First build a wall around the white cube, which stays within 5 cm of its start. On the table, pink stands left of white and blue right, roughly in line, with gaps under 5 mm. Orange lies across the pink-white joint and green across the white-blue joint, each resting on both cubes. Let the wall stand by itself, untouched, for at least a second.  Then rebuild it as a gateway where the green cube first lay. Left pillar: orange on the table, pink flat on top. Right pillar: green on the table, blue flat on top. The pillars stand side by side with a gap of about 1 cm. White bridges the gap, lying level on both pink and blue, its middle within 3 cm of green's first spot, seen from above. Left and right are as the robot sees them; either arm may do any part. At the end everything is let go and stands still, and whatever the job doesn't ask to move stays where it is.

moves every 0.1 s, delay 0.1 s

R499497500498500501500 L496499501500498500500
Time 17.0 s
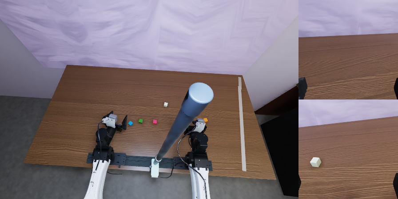C561 R568710333505523597599509493096 L457708340531511595595494470096

R498495500495499501500 L492499501500496500500
R495486501489498503500 L480497502500491500500
R491474502485497505500 L468495503500486500500
R488467507484497506491 L458492502500481500500
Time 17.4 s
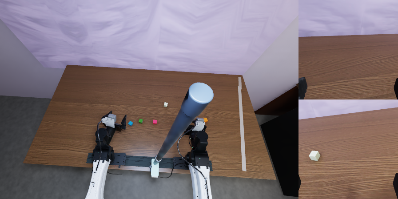C561 R568710333504533594599509492096 L454708341525512596597494475096

R486470510483497506491 L457488499501480500500
R488482507485498505495 L466486498502485500500
R489486510484499505495 L465484496502484501500
R489487512482499504495 L462485493502483501500
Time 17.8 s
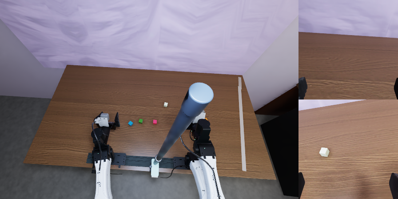C561 R565702336499549587599514494087 L441708342505513599600493496096

R490487513485500504500 L467485493502485501500
R487488519483500504495 L468486491502485501500
R484492521480500504495 L471486490501486501500
R481491529478500503492 L475486491501488501500
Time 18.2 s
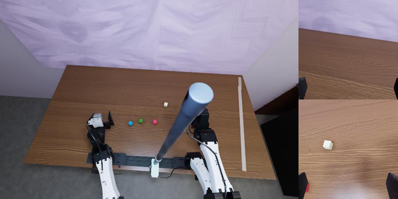C561 R561700343495565575598516492080 L429706340486513598599493515096

R479497534476500502494 L481486492502491501500
R486503519482501501500 L491490496501495501500
R486506516483501501495 L496492498
R485508516483501501495 L499492499
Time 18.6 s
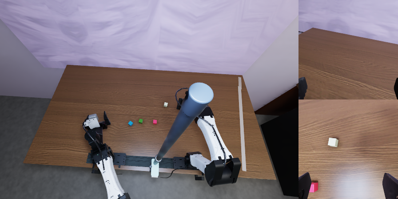C561 R556700354493581558598516489073 L423705338477513596597493524096

R484507519484501500500 L499491499
R482514520483501500495 L499491499
R481518517482501499495 L499491499
R482518518483501499500 L499493499
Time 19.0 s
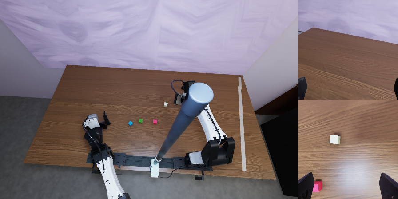C561 R552704363493589544598514486067 L423704338476512596597493525096

R482524516482502498495 L499497500
R482527513481502497495
R481528513481502497500
R481532510482502496500
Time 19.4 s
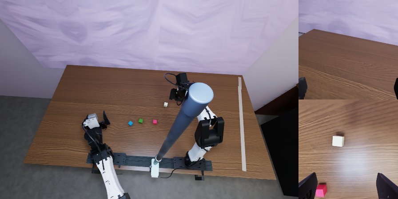C561 R546712371494596528598511483061 L423703338476512596597493525096

R484533505482502496500
R486530502483502496500
R490522500487501497500
R492518497489501497500
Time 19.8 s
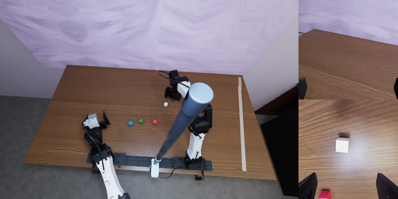C561 R540723377497599514598506481061 L423703338476512596597493525096

R493514494490501497500
R493513495491501497500
R494514494491501497500
R496513493492501497500
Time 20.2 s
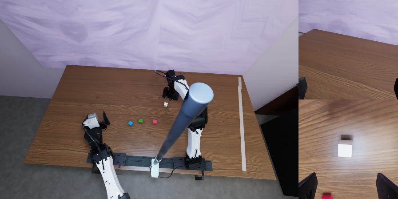C561 R538728379498600507598503480061 L423703338476512596597493525096

R497510494492500497500
R497509494493500498500
R496509495493500498500
R496510493493500498500
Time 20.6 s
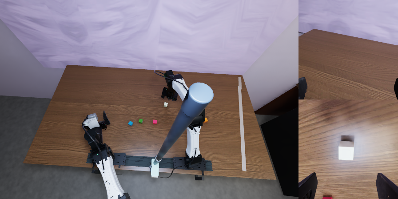C561 R537731379499600504598502480061 L423703338476512596597494525096

R496507493494500498500
R497505492495500498500
R498502492495500498500
R499501493496500498500
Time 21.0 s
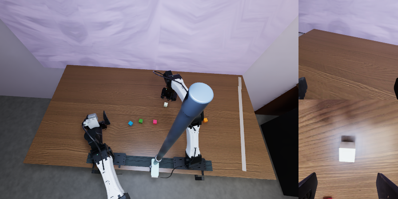C561 R537732379499600502598501479061 L423703338476512596597494525096

R499502493496500498500
R499503492496500498500
R500502493496500499500
R501501496497500499500
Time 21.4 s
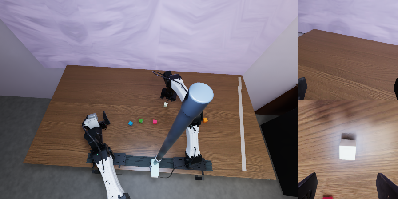C561 R536732378500600500598500480061 L423703338476512596597494525096

R501500498
hold
hold
hold
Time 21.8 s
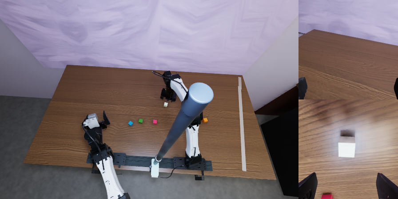C561 R536733377501600497598499480061 L423702338476512596597494525096

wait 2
R500505501
R500510501500502500500
R500523502500504500500
R499537502500505500500
R499545501500504500500
R499545503501503500500
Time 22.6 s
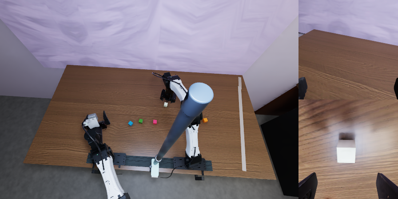C561 R536738377501600496597498477061 L423702338476512596597494525096

R498534505502502501500
R498523507503501501500
R498513506503501501500
R499508503
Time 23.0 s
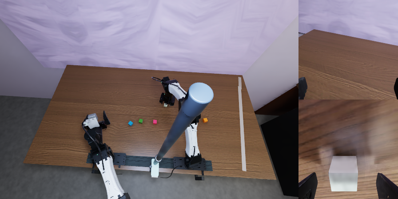C561 R536748377501600496597498475061 L423702338476512596597494525096

R500506500501501500494
R500506499501500500494
R500505498
R501505498
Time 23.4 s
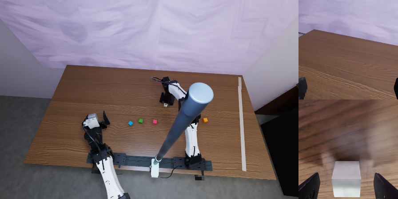C561 R536749378501600497597499474056 L423702338476512596597494525096

R500502499
hold
R499498502501500500479
R500498500500500500479
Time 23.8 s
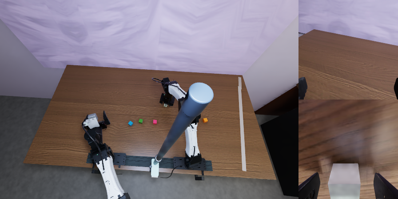C561 R536750378501600497597499474051 L423702338476512596597494525096

R500498500500500500488
hold
hold
hold
R500498500500500500465
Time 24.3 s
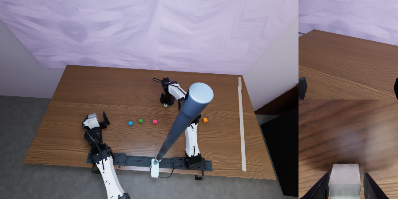C561 R536750378500600498597499474035 L423702338476512596597494525096

R500498500500500500465
R500499500500500500477
R500499500500500500477
R500499500500500500477
R500494500500499500490
R500489500500498500490
R497486497500492500490
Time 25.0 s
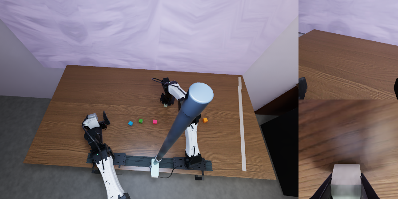C561 R536750377501600497597499474025 L423702338476512596597494525096

R493483496501486500490
R491488495502481501490
R490492494503478501490
R494498497503483501490
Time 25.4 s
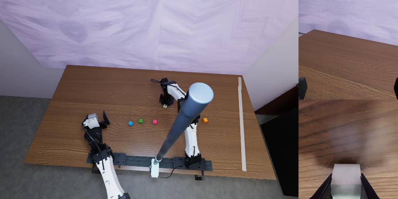C561 R534750375501600495599498485025 L423702338476512596597494525096

R497504500503488501490
R499502504503493501490
R500500505503495501490
R500499504503497501490
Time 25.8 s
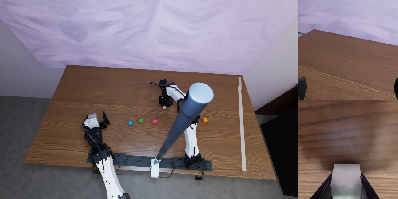C561 R533750374502600495600498496025 L423702338476512596597494525096

R500499504502498501490
R500499504502498501490
R500499503502498501490
R500499503502499501516
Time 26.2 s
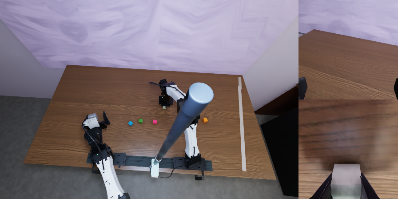C561 R533750374501600496600498497025 L423702338476512596597494525096

R500499503502499501516
R500499502501500500514
R501497501
R501497500
